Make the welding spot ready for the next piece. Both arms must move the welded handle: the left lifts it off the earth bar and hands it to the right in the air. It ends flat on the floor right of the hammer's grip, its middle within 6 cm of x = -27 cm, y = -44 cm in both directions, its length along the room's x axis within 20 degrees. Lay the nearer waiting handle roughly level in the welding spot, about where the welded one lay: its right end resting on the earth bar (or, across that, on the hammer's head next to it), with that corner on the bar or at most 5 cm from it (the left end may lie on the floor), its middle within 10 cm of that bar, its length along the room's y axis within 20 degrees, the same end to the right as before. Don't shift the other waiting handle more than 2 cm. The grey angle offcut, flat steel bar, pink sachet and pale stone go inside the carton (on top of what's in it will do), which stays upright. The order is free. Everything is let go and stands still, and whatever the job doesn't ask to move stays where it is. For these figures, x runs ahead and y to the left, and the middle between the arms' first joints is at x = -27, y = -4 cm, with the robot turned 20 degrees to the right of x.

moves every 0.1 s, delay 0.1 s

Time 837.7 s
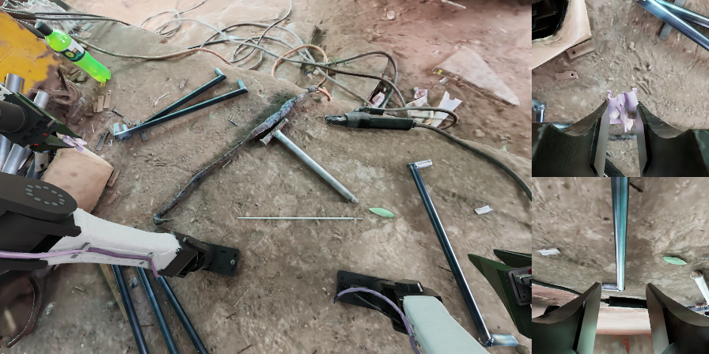C571 R596611238496598518402499482046 L364590307475591531564492576026

L468487483504482500490
L465488483504481501490
L467487485504483502490
L464488482504481503490
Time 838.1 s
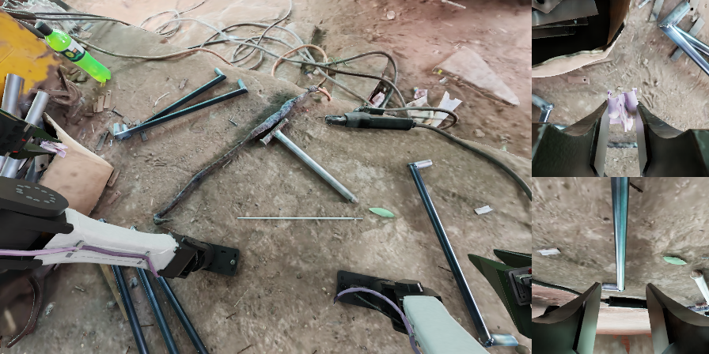C571 R596611238496598518402499482046 L354589303470590530550488586026

L461488482505480505490
L462488484504481505490
L457488483504480507490
L453486483504479508490
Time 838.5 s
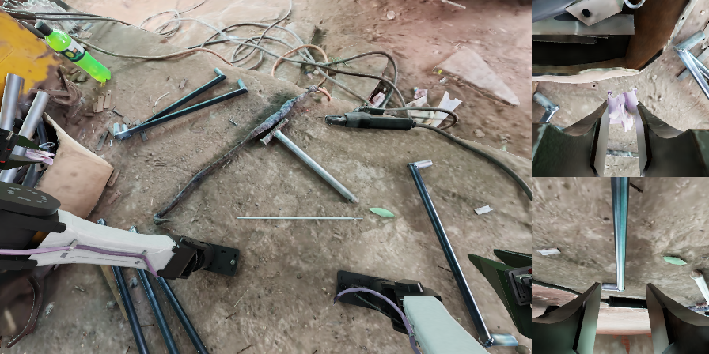C571 R596611238496598518402499482046 L345590297465590527535485593026

L457487485503481508490
L454486483503480509490
L452487481503479509490
L456486483503480509490
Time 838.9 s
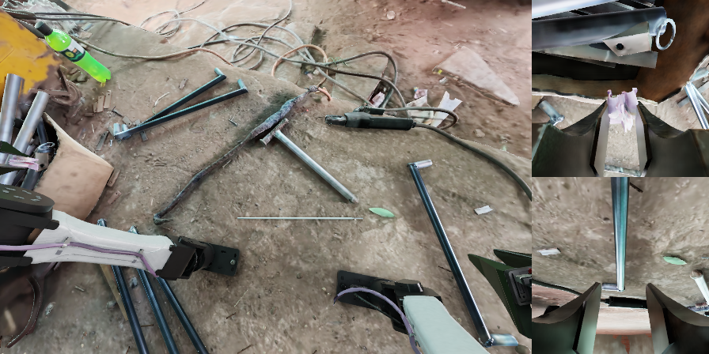C571 R596611238496598518402499482046 L334590293458588523519484597026

L456495481501480507490
L459502482500480505490
L467502485500484504490
L478508487498488501490
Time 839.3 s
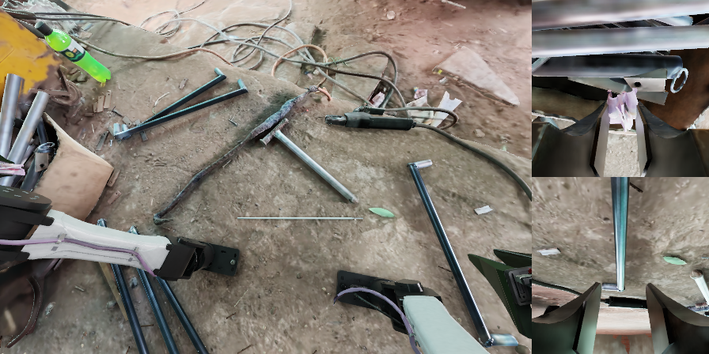C571 R596611238496598518402499482046 L322592289452586516503483599026

L488509490497492500490
L491508492497494500490
L493503493498496500490
L494505493497496500490
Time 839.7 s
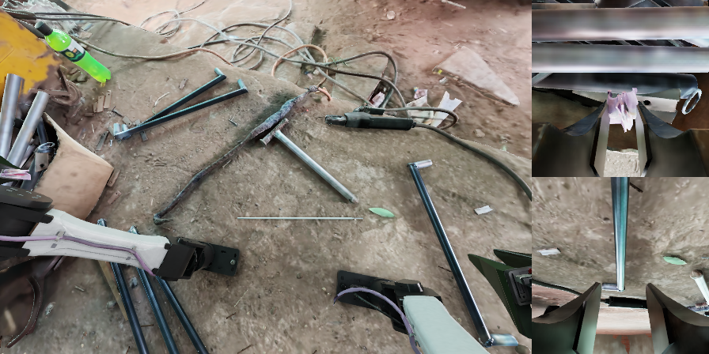C571 R596611238496598518402499482046 L320598288454588512497485599026

L494506493497496499490
L494506493497496499490
L495505493497497499490
L496502493497497500490
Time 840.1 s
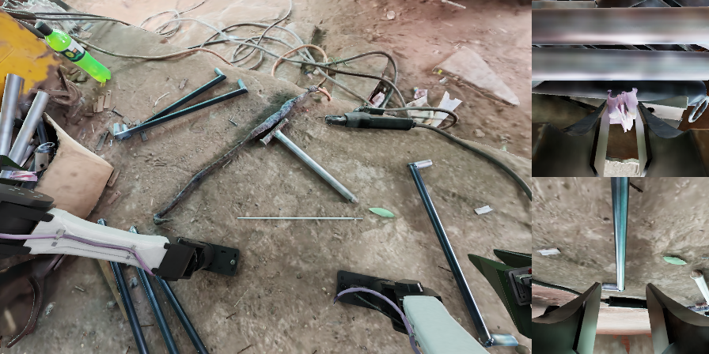C571 R596611238496598518402499482046 L319602288457590511496486599026

L496499493498497500490
L496500492497497500490
L497501492497497500490
L497499492497497500490
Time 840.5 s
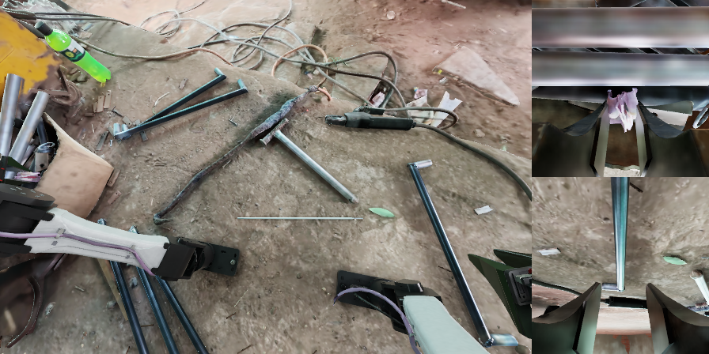C571 R596611238496598518402499482046 L319604288458590510496487599026

L497496492498497501490
L497496492498497501490
L497496492498497501490
L497496492498497501490
L497495493498497501490
L498496494
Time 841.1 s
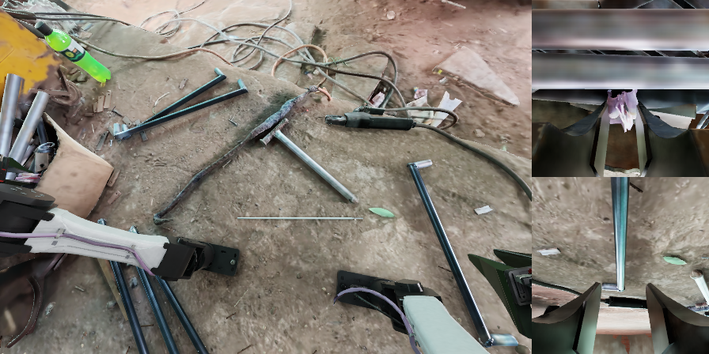C571 R596611238496598518402499482046 L319604287458590509495488599026

L499496497
L501499499
hold
hold
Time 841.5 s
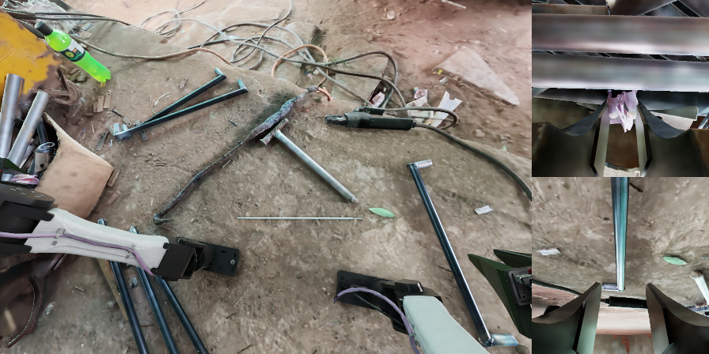C571 R596611238496598518402499482046 L318603286457590507493489599026

hold
hold
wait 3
L500500501500500500517
L500500501500500500517
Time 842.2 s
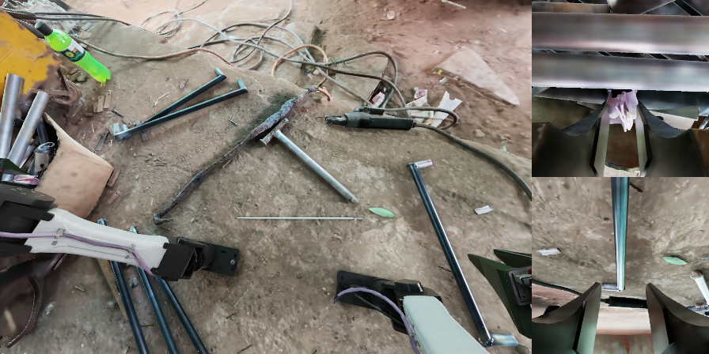C571 R596611238496598518402499482046 L318604286457590507493489599026

L500500501500500500515
hold
hold
hold
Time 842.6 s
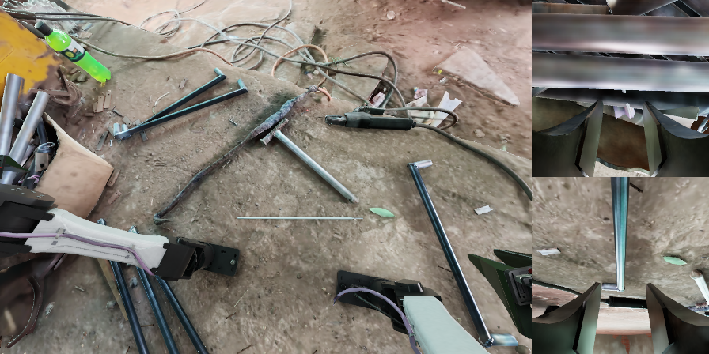C571 R596611238496598518402499482046 L318603286457590507493489599041

hold
L500477500503501506500
L499454501505501513500
L500432502507501518500
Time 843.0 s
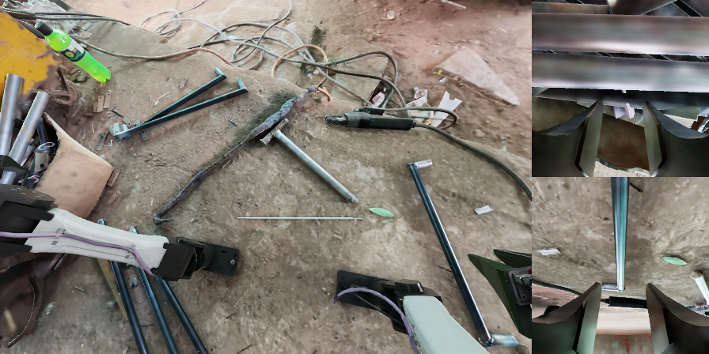C571 R596611238496598518402499482046 L318603286457590507493489599041

L501411503510501523500
L500422503509500521500
L512429513508499518500
L524439524507499515500
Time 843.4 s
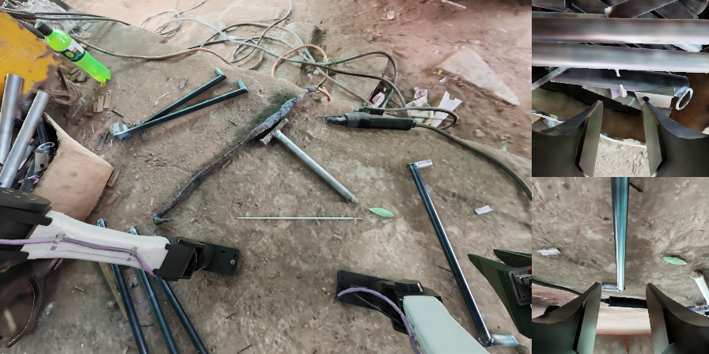C571 R596611238496598518402499482046 L319588286447584511494483598041

L533451532506499510500
L540459533506499507500
L541469527505497503500
L530480512503496501500
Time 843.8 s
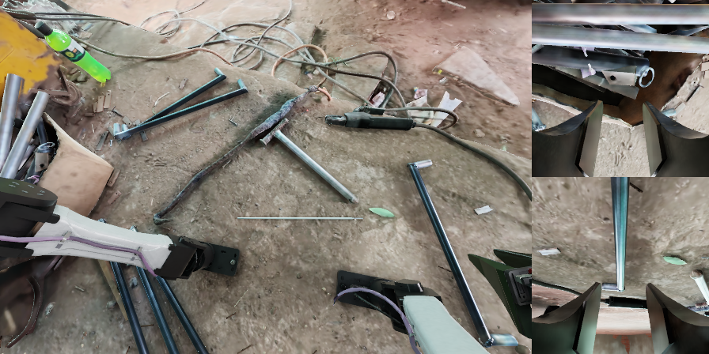C571 R596611238496598518402499482046 L328578297441579515496478598041

L531484511502495499500
L534485513502496498500
L541483518503496497500
L533481515503497499500
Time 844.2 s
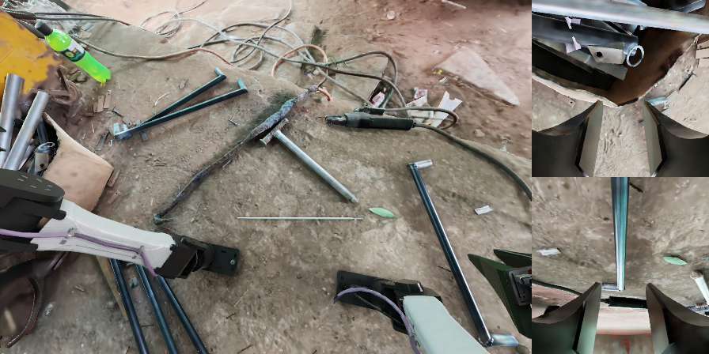C571 R596611238496598518402499482046 L336578303444582513492479597041

L532481514504497499500
L532486513504496498500
L538491517503496496500
L530489513503497498500
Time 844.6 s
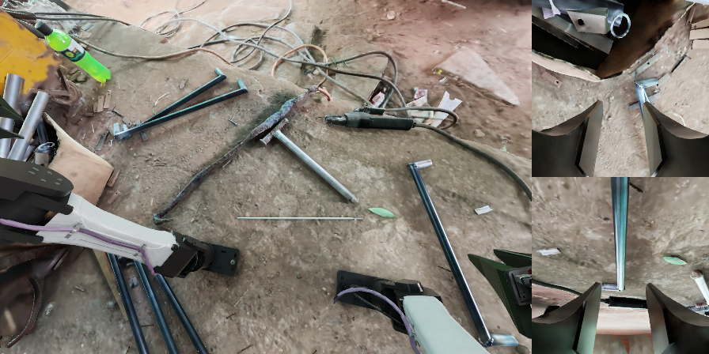C571 R596611238496598518402499482046 L345578310448584514490478597041

L531493514503497496500
L530498514502496495500
L534504517502496494500
L527504513501498495500
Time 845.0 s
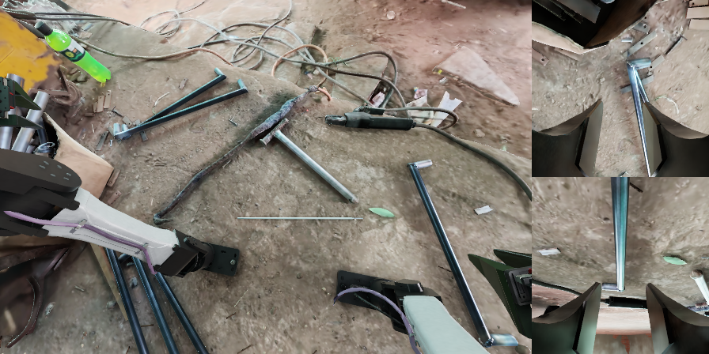C571 R596611238496598518402499482046 L355578316453587514487477596041

L527512515500498493500
L528520513498497491500
L532527517497497489500
L527524513497498490500
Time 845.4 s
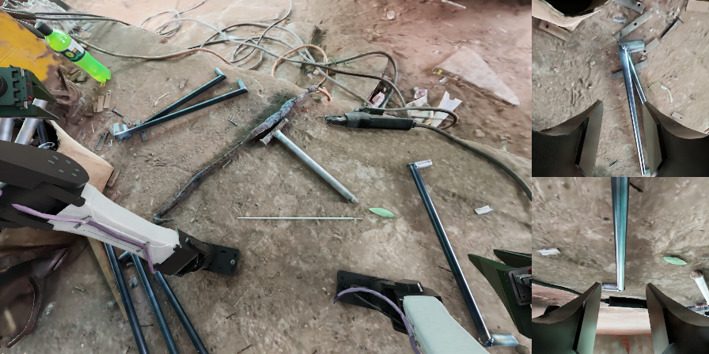C571 R596611238496598518402499482046 L362580322456589515484476596041

L528527514496498490500
L530529514497498489500
L535533517497498487500
L529527513497499489500
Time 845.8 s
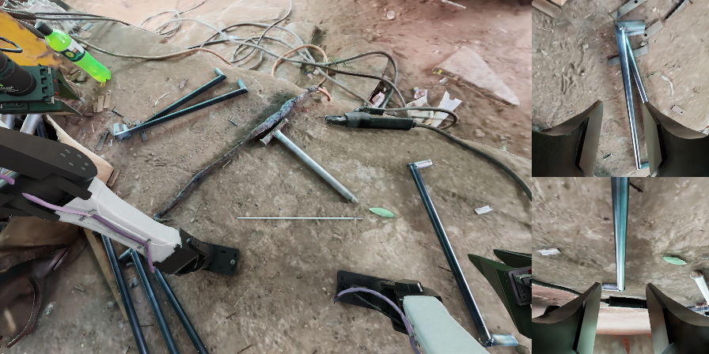C571 R596611238496598518402499482046 L369586327462592512480479596041

L530527515498499489500
L532528515498498488500
L537531518498498487500
L532526515499499489500
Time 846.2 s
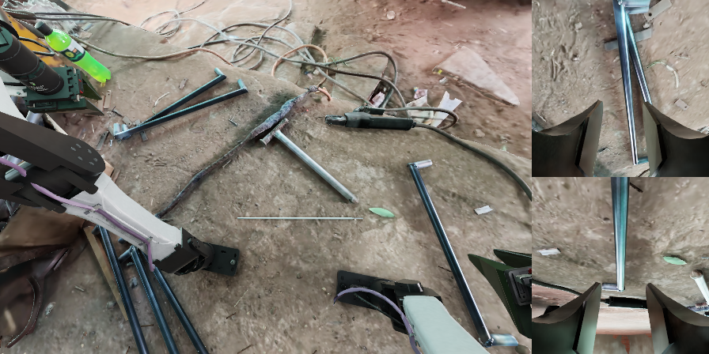C571 R596611238496598518402499482046 L376592333468594510477482596041

L533528515498499488500
L532527516498498488500
L535531521498498487500
L530524516499499489500
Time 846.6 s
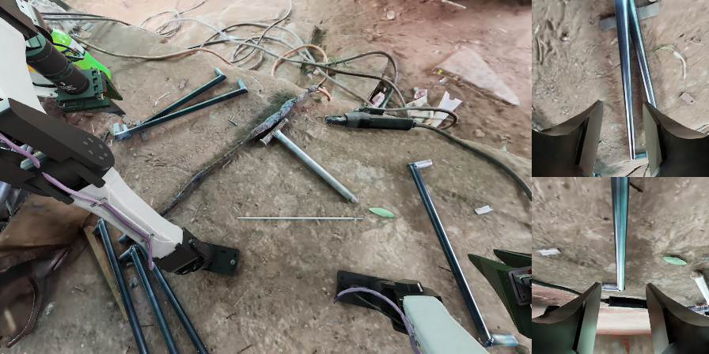C571 R596611238496598518402499482046 L384600338476597507474487596041

L532520516500499489500
L531517516500498490500
L532521518499497489500
L530522516499498489500
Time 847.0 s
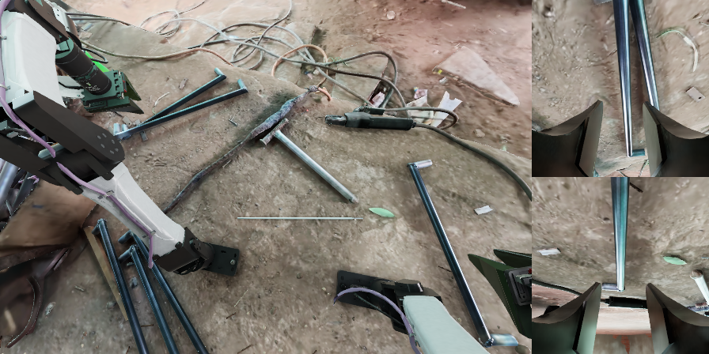C571 R596611238496598518402499482046 L391607343482598505472490596041

L528518512499498490500
L523511508499498491500
L521509508499499492500
L520510507498499492500
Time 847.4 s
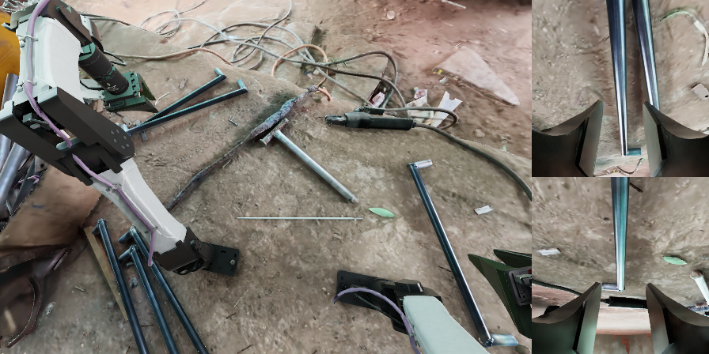C571 R596611238496598518402499482046 L396613348488599504470492595041

L520509503498500492500
L520507500497500493500
L519506499498500493500
L518507500497500493500
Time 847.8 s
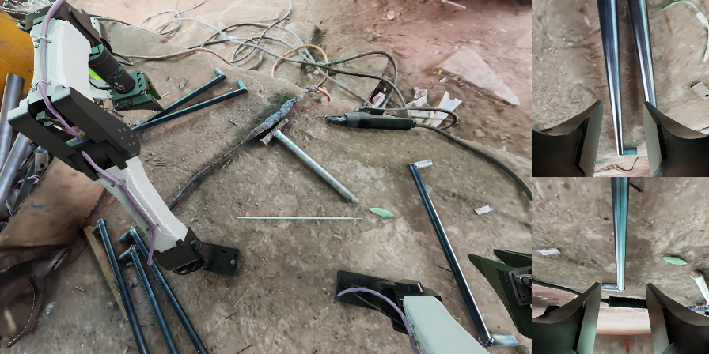C571 R596611238496598518402499482046 L399616351490599504468493595041

L518508500497500493500
L516507499497500494500
L515505496497501494500
L513501495498501494500
